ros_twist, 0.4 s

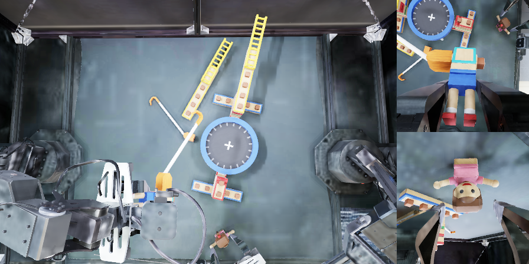R -239 -72 70, 42 28 -86, -56 83 0, 58. L -74 98 343, 1 -32 -95, -100 0 -1, 30. Camera 0 -7 853, 11 1 -99, 0 -100 -1

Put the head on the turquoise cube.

right_twist: {linear: {x: 0.006, y: 0.003, z: -0.010}, angular: {x: 0.00, y: 0.00, z: 0.00}}
right_gripper: {position: 0.059}
left_twist: {linear: {x: 0.000, y: 0.000, z: 0.000}, angular: {x: 0.00, y: 0.00, z: 0.00}}
left_gripper: {position: 0.000}
